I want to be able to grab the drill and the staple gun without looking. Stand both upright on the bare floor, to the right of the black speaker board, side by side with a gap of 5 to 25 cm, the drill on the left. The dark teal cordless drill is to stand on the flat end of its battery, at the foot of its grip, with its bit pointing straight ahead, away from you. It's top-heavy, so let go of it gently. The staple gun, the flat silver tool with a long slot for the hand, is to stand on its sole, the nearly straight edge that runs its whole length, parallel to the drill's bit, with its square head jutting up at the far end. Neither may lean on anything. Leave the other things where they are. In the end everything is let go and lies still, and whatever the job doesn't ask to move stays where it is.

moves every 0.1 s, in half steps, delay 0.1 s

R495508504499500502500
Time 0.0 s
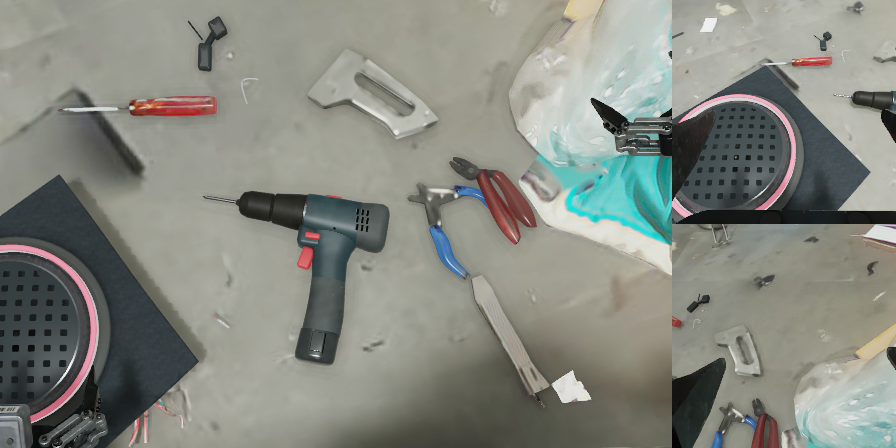C577 R580739345456557569585500553102e653697213 L427740268496558581600503503102e475696127

R489518510496498502500
R476536521493496508500e526476558
R466550529489494510500e533470578
R480546518491496504500
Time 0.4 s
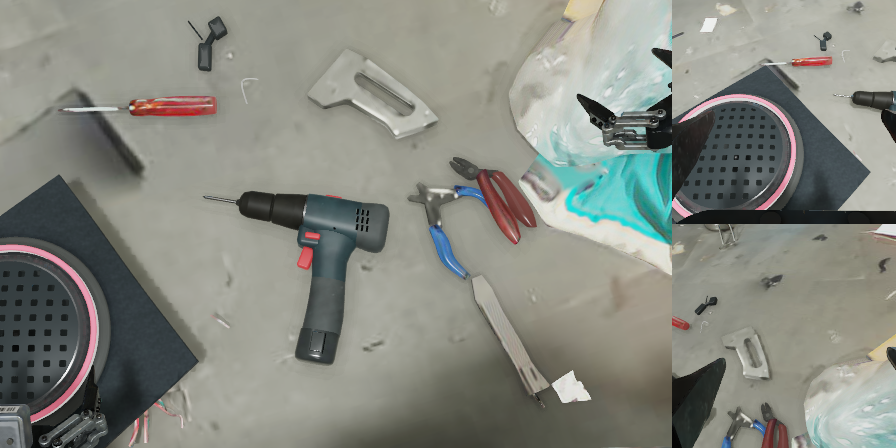C577 R576744348452557567583506555102e655695219 L427740268496558581600503503102e475696127

R478542522493496503500
R466548526492494505500e508494568
R464556530492494505500e504496575
R482538519495496501500
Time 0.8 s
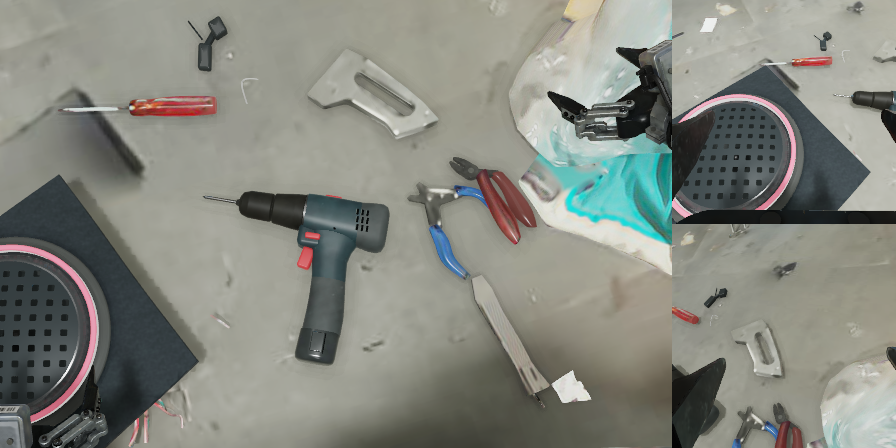C577 R570753353448559561581511558102e657695231 L427740268496558581600503503102e475696127

R476538516495496501500
R467546524495494501500
R461558526495494501500e477528554
R477536519e490506540
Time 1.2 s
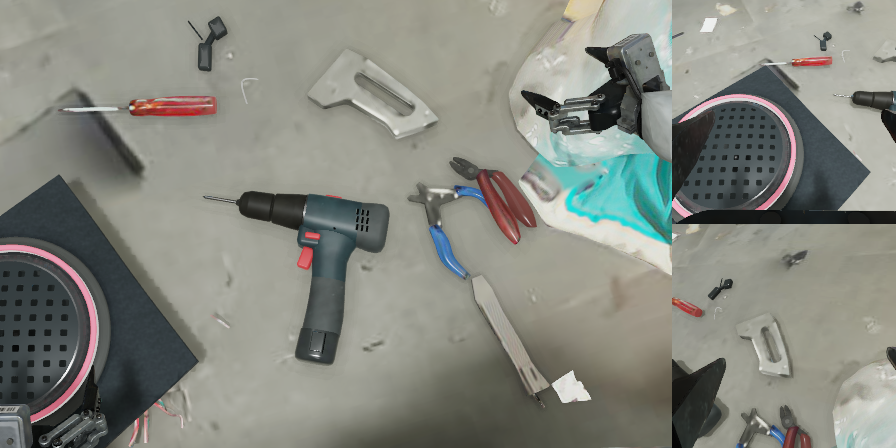C577 R564763357445561557578515560102e654699240 L427740268496558581600503503102e475696127

R476536516497496498500
R466546522497494498500
R460556525496494500500
R476536516
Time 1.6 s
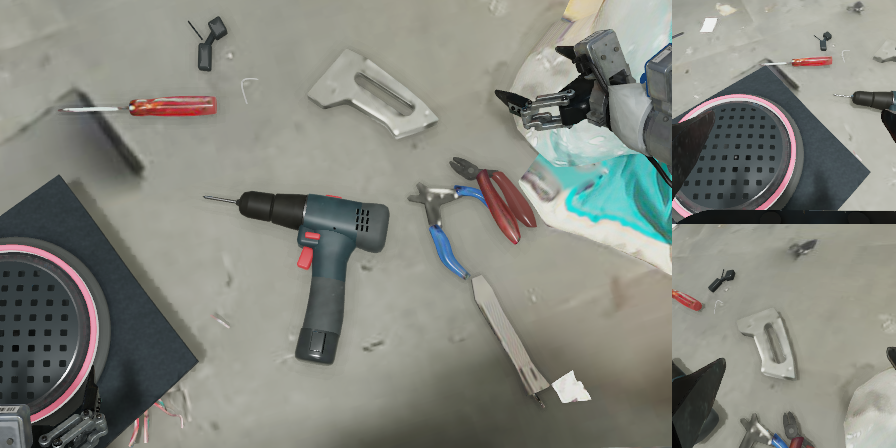C577 R558772360443563553576516563102e650703248 L427740268496558581600503503102e475696127

R478536517498496496500e481510535
R467548520496494495500e472516546
R459556522496492495500
R473536514498496496500
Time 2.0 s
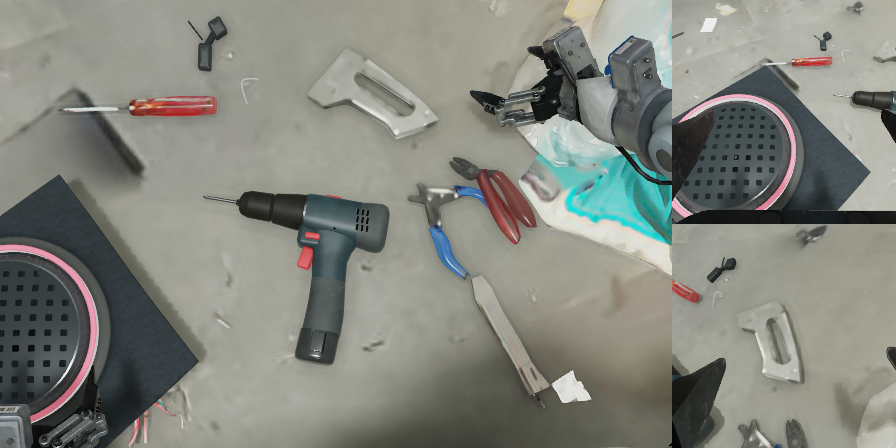C577 R551781364442565549574516565102e644708255 L427740268496558581600503503102e475696127

R476536513498496496500
R466546517497492493500
R458556517495492492500e459516550
R476534513499496495500e478504536
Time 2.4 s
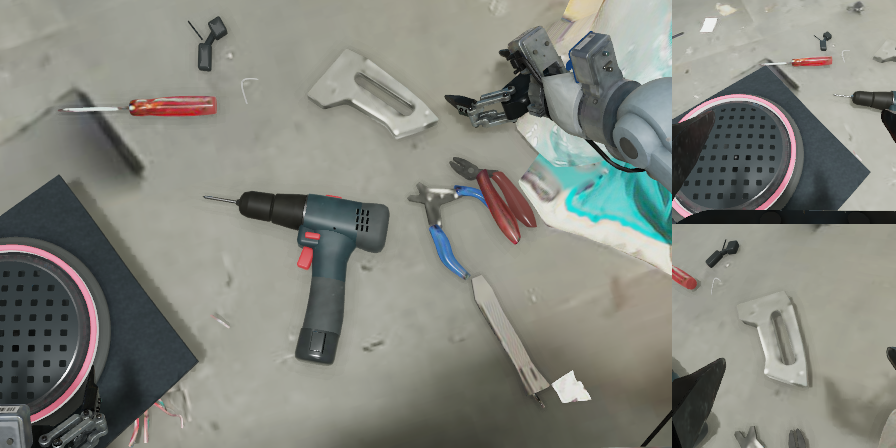C577 R544790366443568545572515568102e637713261 L427740268496558581600503503102e475696127

R474534512500494493500
R464548513497492489500
R453556512496490488500
R475532511498494492500
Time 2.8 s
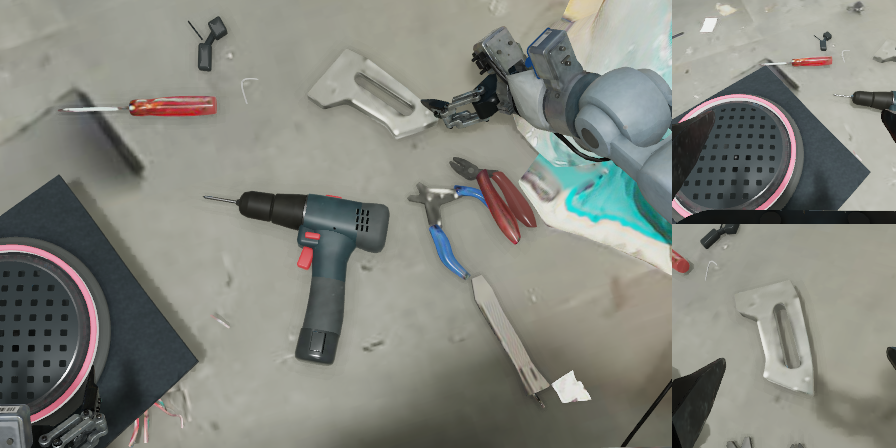C577 R537798368445573541569512572102e630715269 L427740268496558581600503503102e475696127

R478534510498494487500
R469544509499492483500e458498547
R456542507498490485500e453496551
R480526507497492489500
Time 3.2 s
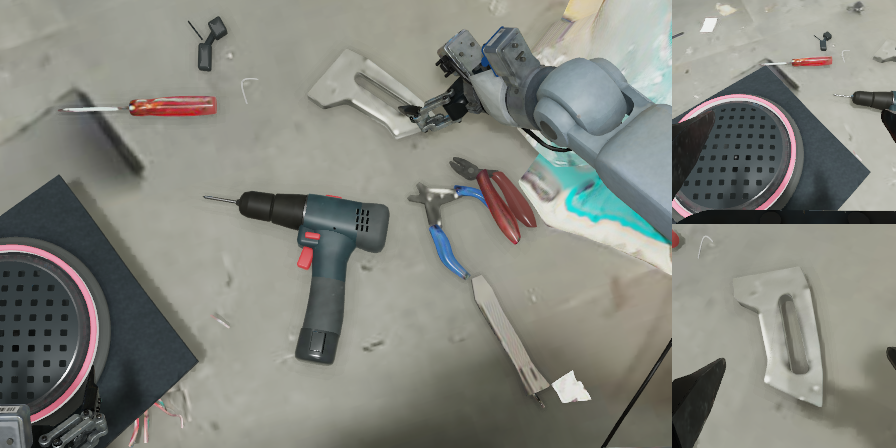C577 R530806369450578537566507575102e622716276 L427740268496558581600503503102e475696127

R488522509499494490500
R489526507500496488500
R480524502499496490500
R486518503499496490500e478490529
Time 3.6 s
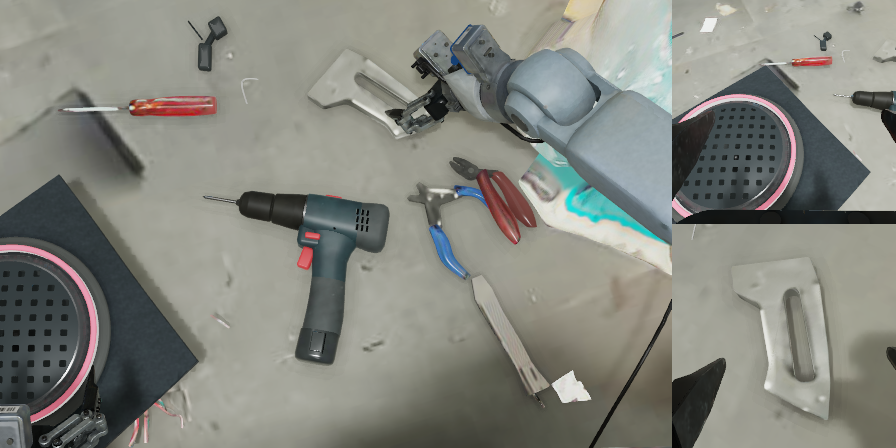C577 R527811370453582534563504577102e616716281 L427740268496558581600503503102e475696127

R492514505501496491500e485486529
R496508507500496496500
R495508504
R494510506499500497500
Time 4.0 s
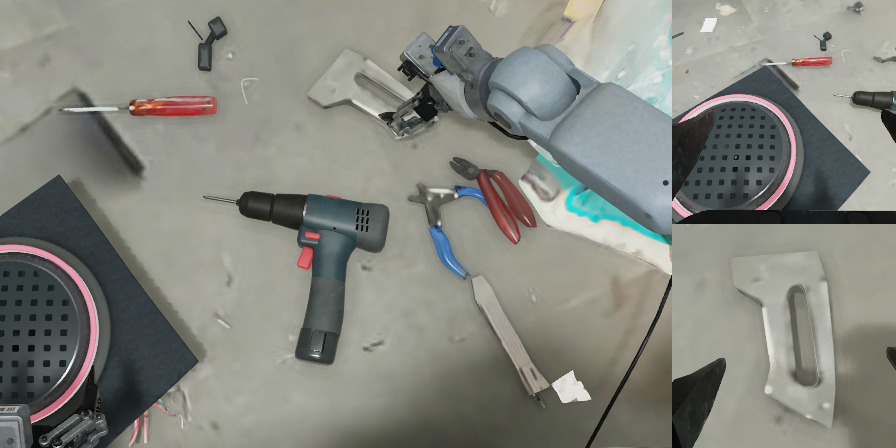C577 R524814371457584532561501579102e612715285 L427740268496558581600503503102e475696127

R491512504
R492510505
R500506504e496490514
R502502504e502488513
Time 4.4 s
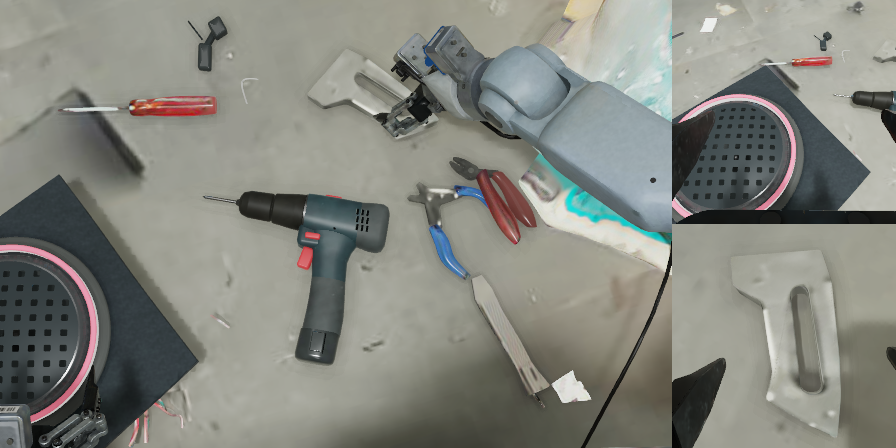C577 R523816371458585532561501579102e610715286 L427740268496558581600503503102e475696127

R502498504
R502498504
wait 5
R495510504501500498486
R491522507501500498486
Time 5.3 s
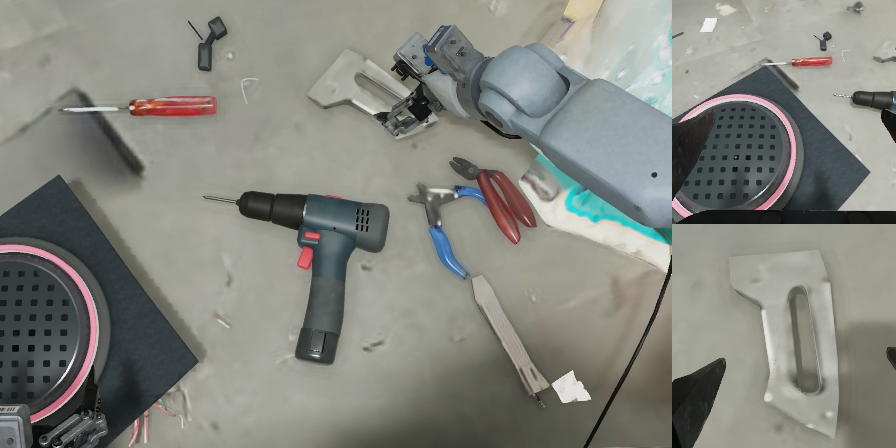C577 R523817372458585532561500579100e609714288 L427740268496558581600503503102e475696127

R482540510500498500489
R482548515
R489544514
R492536514
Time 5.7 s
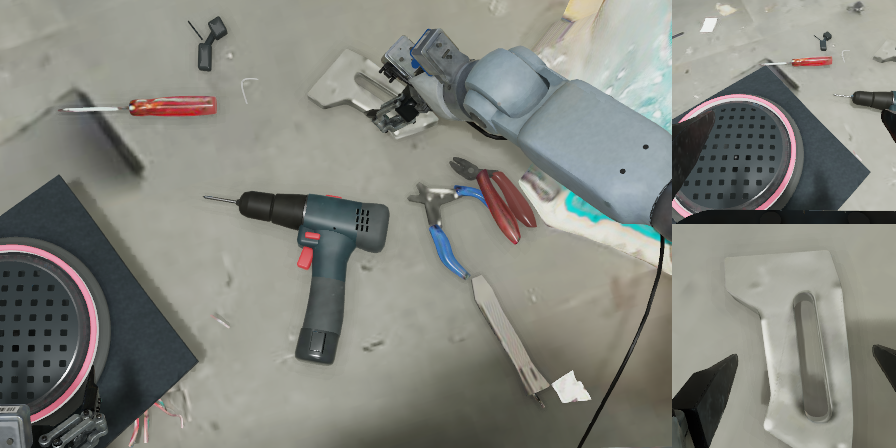C577 R519824374457585532560501580088e601716289 L427740268496558581600503503102e475696127

R493530512
R492524509
R496520507
R497516505
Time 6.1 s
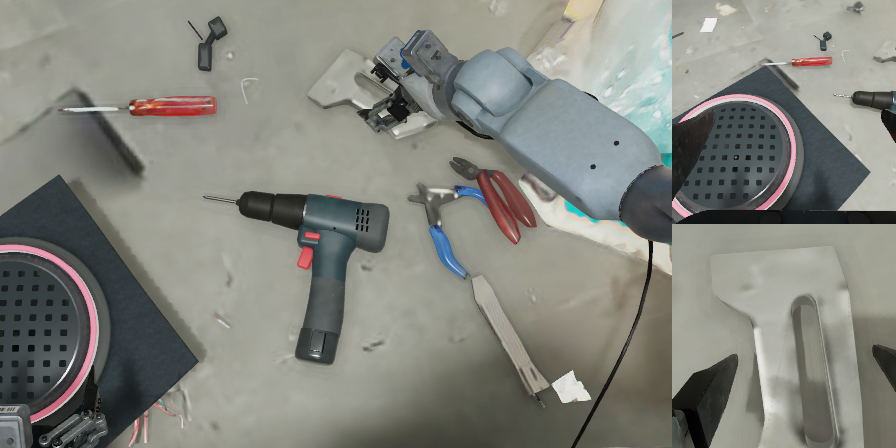C577 R517829376457585532561501580088e593717291 L427740268496558581600503503102e475696127

R497514505
R495512504
R495512504
R495514504
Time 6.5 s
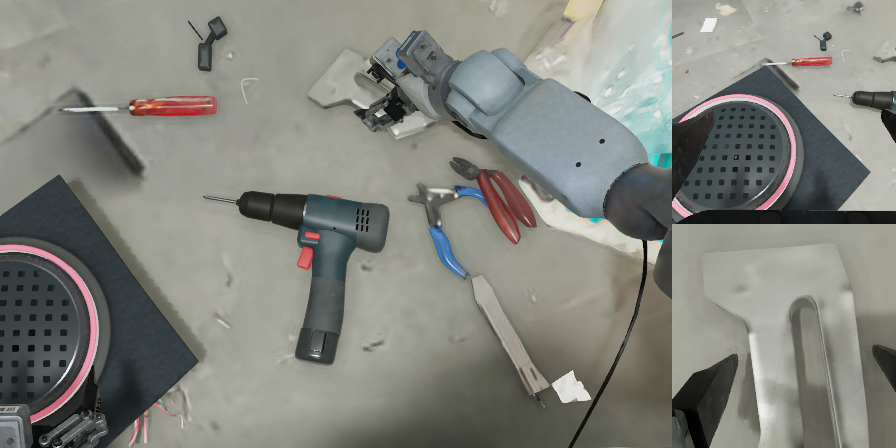C577 R516832377458585532561501579088e589717291 L427740268496558581600503503102e475696127

R498508503
hold
hold
hold
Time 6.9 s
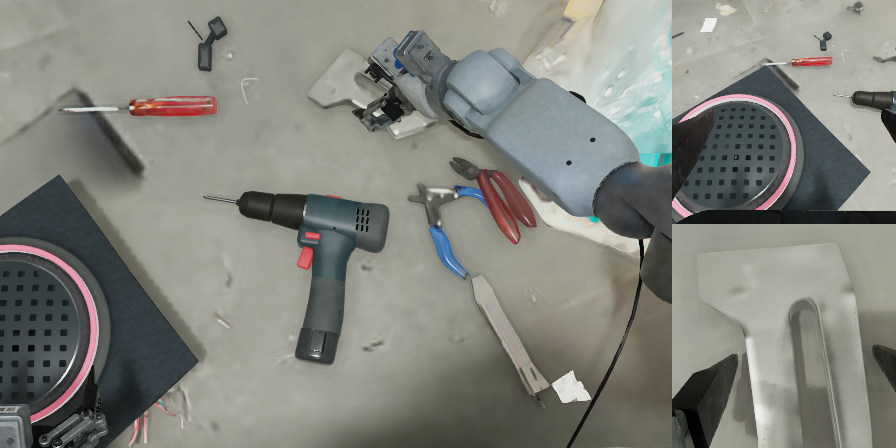C577 R515833377458585532561500579088e587717292 L427740268496558581600503503102e475696127

hold
hold
hold
R498500499499500497460
R498500499499500497460
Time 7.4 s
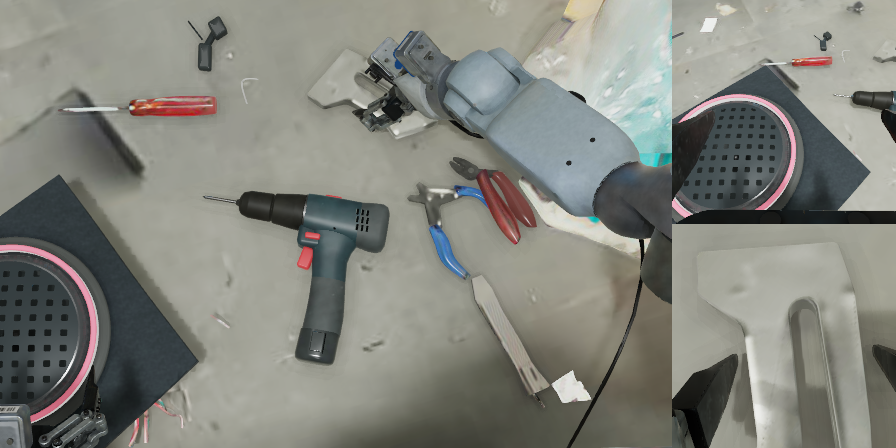C577 R515833377458585532561500580083e587717292 L427740268496558581600503503102e475696127

R497500501500500500460
R500500500500500500460
R500500500500500500460
R500500500500500500460
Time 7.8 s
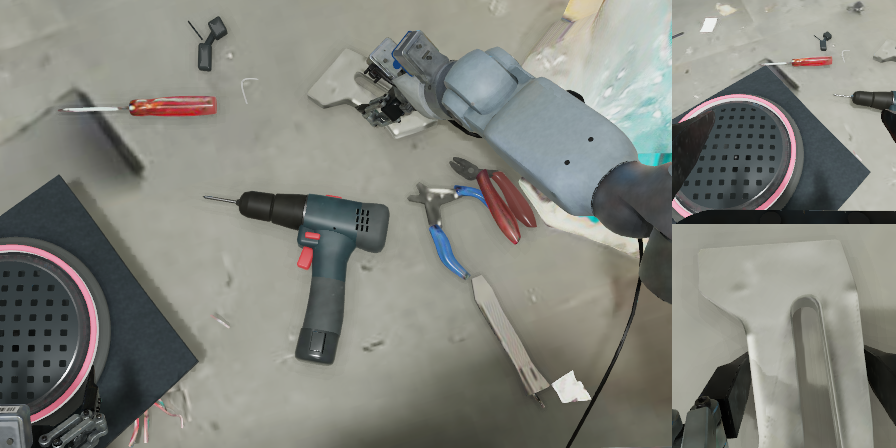C577 R515833377459585531560500580067e587717292 L427740268496558581600503503102e475696127

R499490497 L505502503500500496460
R500480496 L508502507501500491460
R497468482496502511490 L520506514501500482467e472496500
R489456472489504522490 L530510520503498476486e462496501
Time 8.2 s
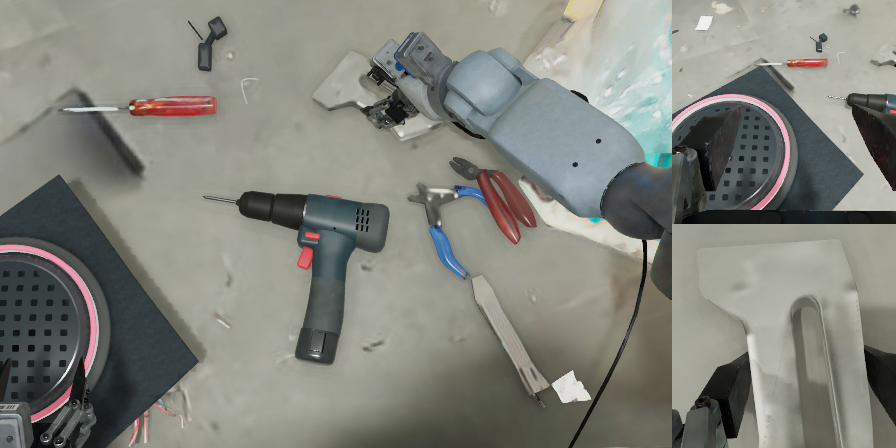C577 R517832376459586531561500579067e590717291 L429740269499557582600497503067e474697127

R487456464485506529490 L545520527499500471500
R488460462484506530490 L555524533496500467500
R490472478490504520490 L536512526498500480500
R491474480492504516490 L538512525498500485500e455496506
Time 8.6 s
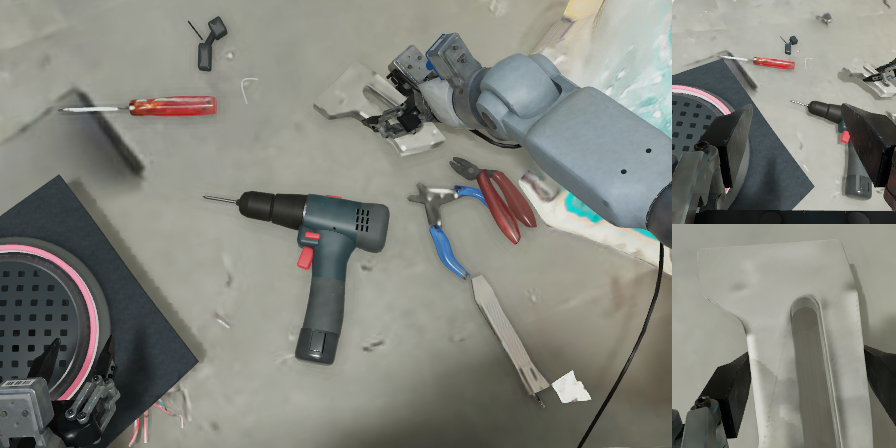C577 R518827368447582524562518576067e601718287 L438744275510557581597478504058e468700130

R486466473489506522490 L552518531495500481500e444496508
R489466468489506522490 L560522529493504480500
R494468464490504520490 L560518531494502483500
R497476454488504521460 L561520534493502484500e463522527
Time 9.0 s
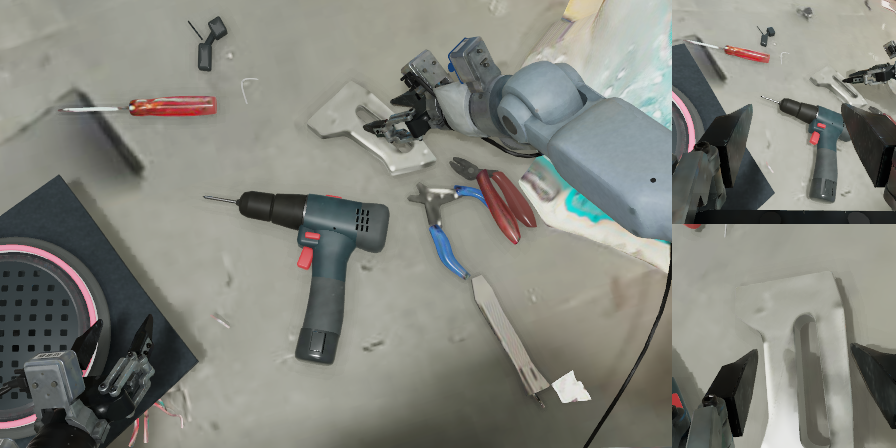C577 R518822364440577521563529572063e607718284 L446747279517558580594466505058e462701132

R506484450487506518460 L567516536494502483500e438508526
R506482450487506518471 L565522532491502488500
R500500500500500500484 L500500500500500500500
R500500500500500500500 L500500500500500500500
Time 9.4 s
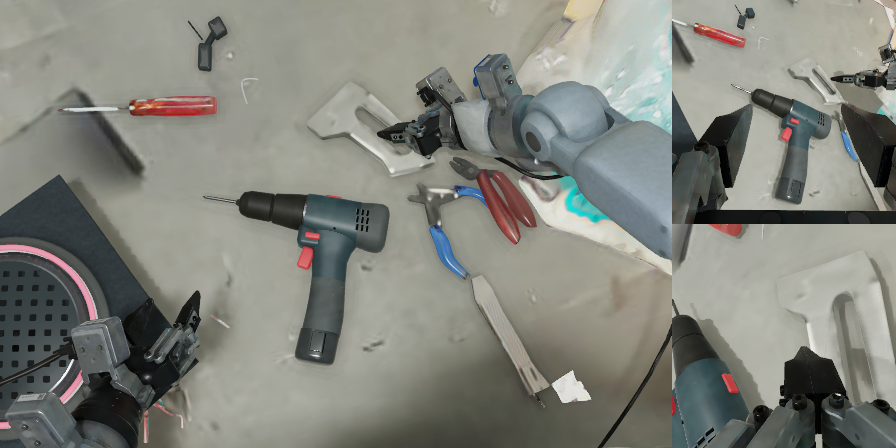C577 R518818355431570518560542568000e615719279 L458750286523560577590457507058e453705138

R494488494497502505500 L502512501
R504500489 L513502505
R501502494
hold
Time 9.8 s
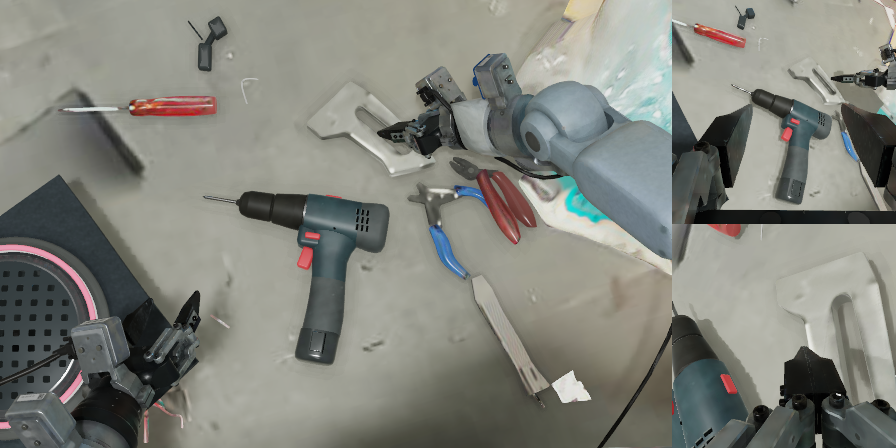C577 R517817355431570518560542568000e615719279 L458751286522561576590457508058e453705138

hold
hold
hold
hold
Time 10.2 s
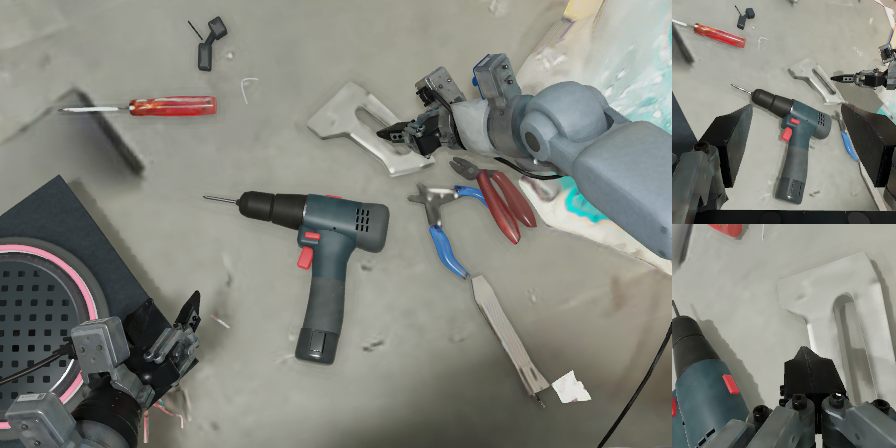C577 R517817355430570518560543567000e615719279 L458751286522561576590457508058e453705138

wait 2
R501502503502498497540
R502504504502498492540
R504506509506498482540
R503506514508496475540
R499506513510496471540
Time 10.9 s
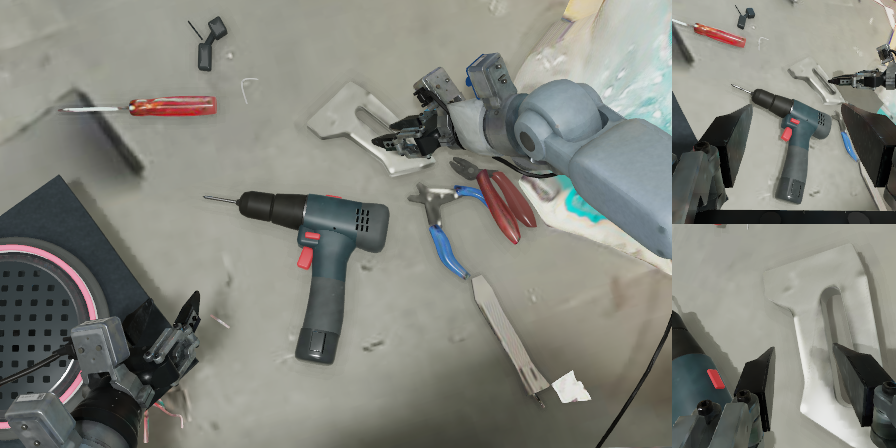C577 R519820356438576519564536568046e614718279 L458751286522561576590457508058e453705138

R495506513510496471535
R492506509509494473520e478488529
R493506512510494471508e475486534
R494508510510496468500
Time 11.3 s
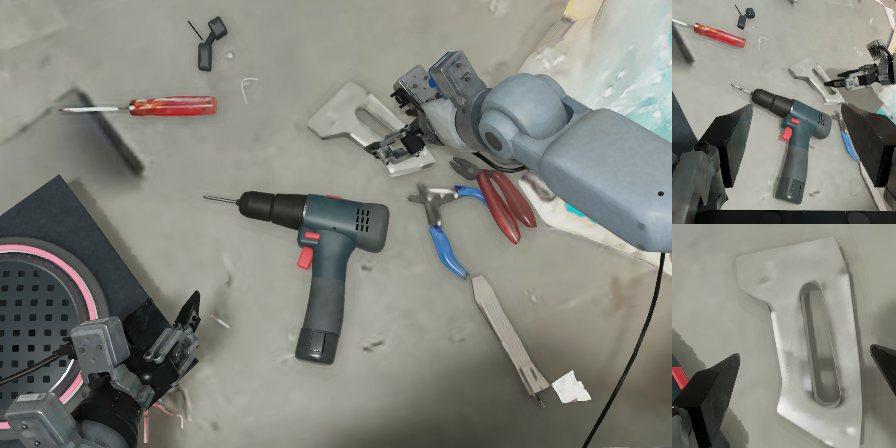C577 R520822358455586523568517571086e610718283 L458751286522561576590457508058e453705138

R487510506509496470500
R484520511506496482500
R486528515504498493500e465490528
R497532517e472486528
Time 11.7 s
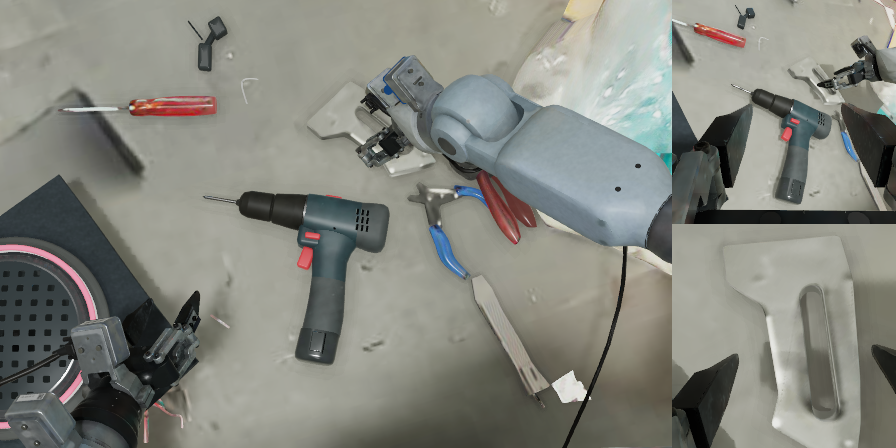C577 R517825359469591526568503573087e603718287 L458751286522561576590457508058e453705138

R502520513
R497514510
R495514509
R495514509e483488518
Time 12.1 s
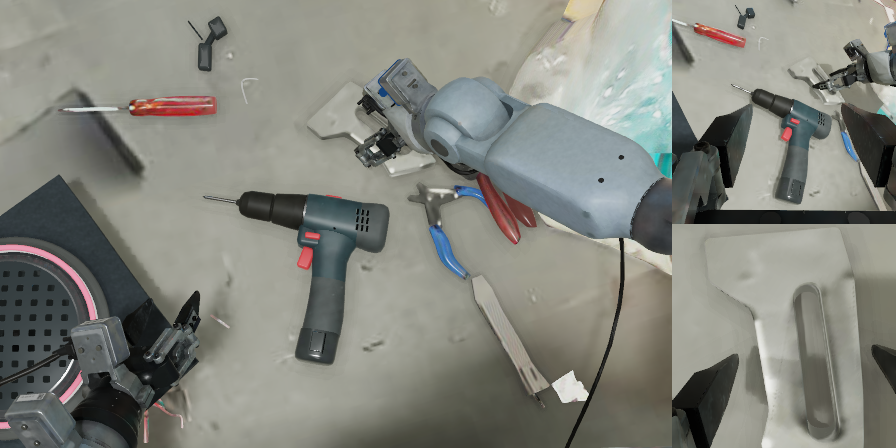C577 R517830361470592526569502573087e599716290 L458751286522561576590457508058e453705138

R497512510e483486520
R499510513
R497510510
R495510509
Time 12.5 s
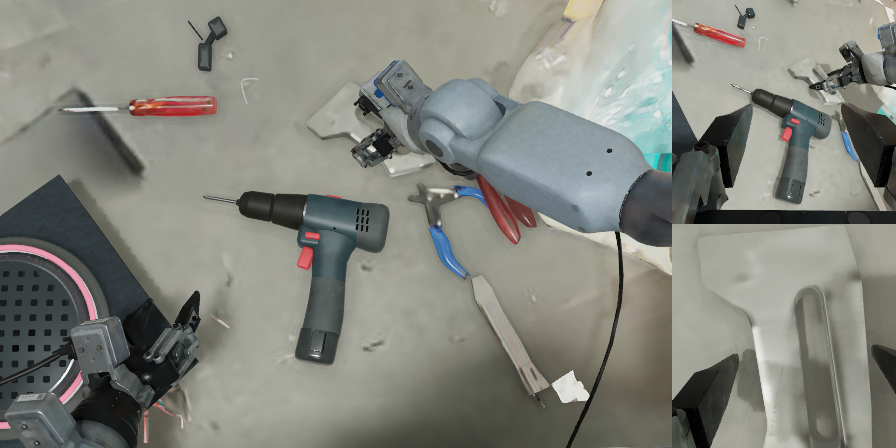C577 R516833361470592526568502573087e596715292 L458751286522561576590457508058e453705138

R499506509
R500500507e494492510
R500498507e497492510
R500496507
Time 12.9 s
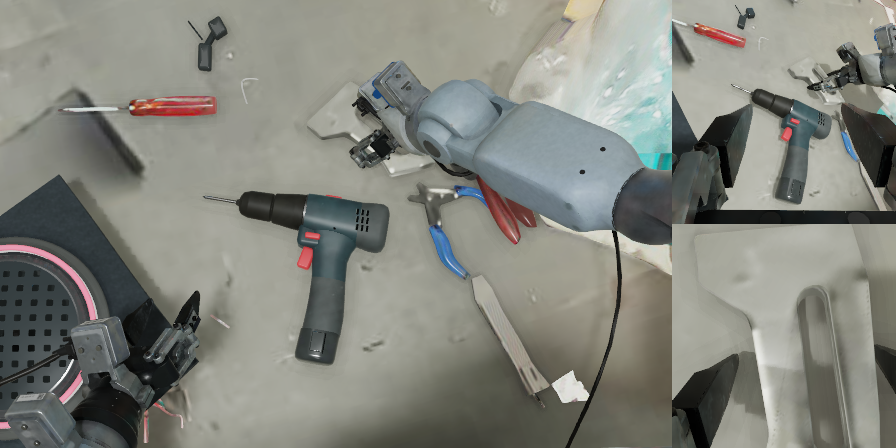C577 R515834362470592526569502573087e594715293 L458751286522561576590457508058e453705138

R499498506
R499498506
R500498504
hold
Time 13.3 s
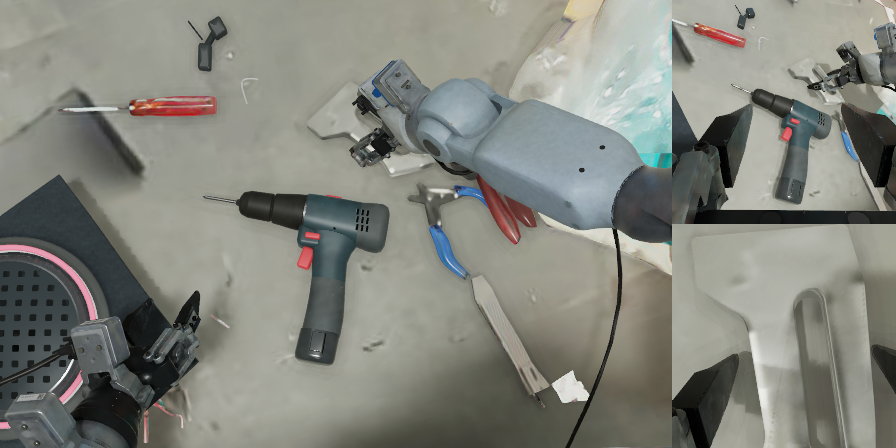C577 R515834362470592526569501573087e594714293 L458751286522561576590457508058e453705138

hold
hold
R499498502500500500460
R499498502500500500460
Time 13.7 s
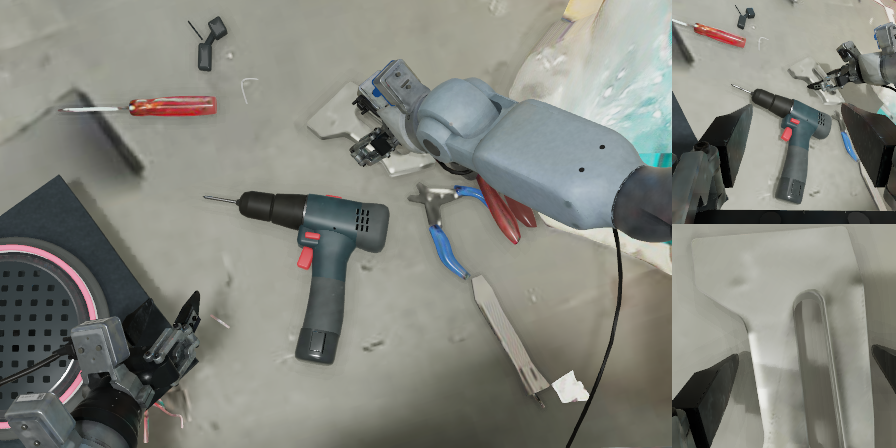C577 R515834362470592527568501573082e594714293 L458751286522561576590457508058e453705138

R500500500500500500460
R499500497500500500460
R499500497500500500460
R499500497500500500460
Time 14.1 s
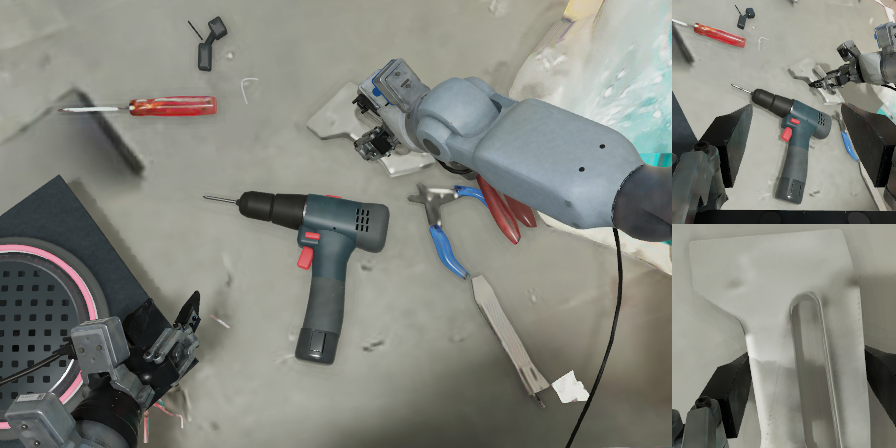C577 R516834363470592527568501573067e594714293 L458751286522561576590457508058e453705138

R498496499
R498492499
R497486501
R496478502
